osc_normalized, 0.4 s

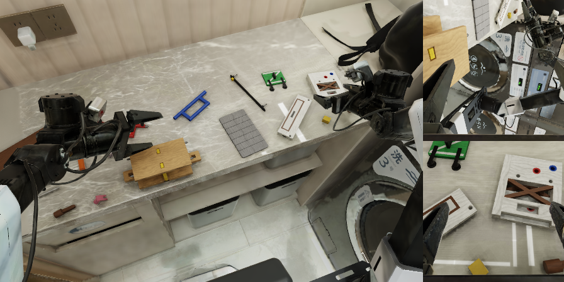R 478 -484 69, 87 6 -48, 7 -100 -1, 100. L 442 33 159, 17 -90 -40, 3 -41 91, 101. Camera 81 10 675, 49 -16 -85, -31 -95 0

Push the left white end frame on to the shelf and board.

[0.012, -0.097, -0.037, -0.001, 0.014, -0.137, -1.00, 0.008, -0.015, 0.006, -0.003, 0.095, 0.036, -1.00]
